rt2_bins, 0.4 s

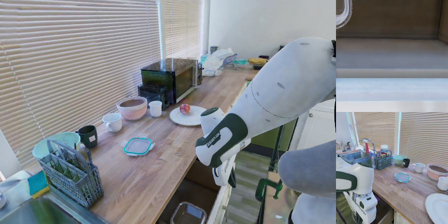R 238 -105 195, -33 -4 -94, -1 -100 5, 0. Camera 193 469 813, 44 -77 -46, -88 -47 -5

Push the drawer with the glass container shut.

0 173 126 128 128 101 128 255
